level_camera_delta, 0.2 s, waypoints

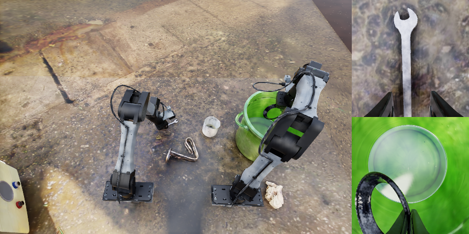R 460 680 481, 12 98 19, 97 -7 -23, 5. L -82 1016 601, 37 91 19, 47 -1 -88, 36. Camera 1042, -1 84 54, 100 1 0

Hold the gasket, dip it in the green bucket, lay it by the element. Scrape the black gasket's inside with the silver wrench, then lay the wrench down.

R429453511504492502495 L470432498501499500501
